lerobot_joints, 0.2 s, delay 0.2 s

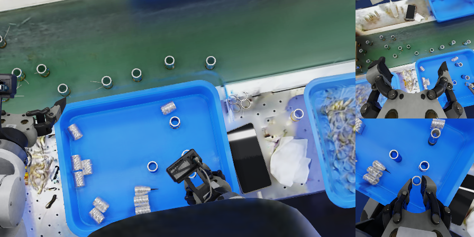R joints -109 -77 63 -118 -93 0 46, 289 -48 36, 57 34 -74, 52 -86 0, 23. L joints 89 -83 -93 -127 78 -6 -65, 452 244 223, 80 -11 -59, -15 -99 -1, 121. Camera 185 -2 1039, 23 -3 -97, -13 -99 0
{"right_j1.pos": -109.3, "right_j2.pos": -77.1, "right_j3.pos": 62.8, "right_j4.pos": -118.4, "right_j5.pos": -93.4, "right_j6.pos": -0.2, "right_j7.pos": 46.4, "right_grip.pos": 19, "left_j1.pos": 89.4, "left_j2.pos": -83.4, "left_j3.pos": -92.9, "left_j4.pos": -127.1, "left_j5.pos": 77.8, "left_j6.pos": -6.2, "left_j7.pos": -64.6, "left_grip.pos": 100}

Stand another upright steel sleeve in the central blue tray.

{"right_j1.pos": -108.9, "right_j2.pos": -77.4, "right_j3.pos": 62.8, "right_j4.pos": -117.0, "right_j5.pos": -93.4, "right_j6.pos": 0.2, "right_j7.pos": 45.4, "right_grip.pos": 0, "left_j1.pos": 89.4, "left_j2.pos": -83.4, "left_j3.pos": -92.9, "left_j4.pos": -127.1, "left_j5.pos": 77.8, "left_j6.pos": -6.2, "left_j7.pos": -64.6, "left_grip.pos": 100}
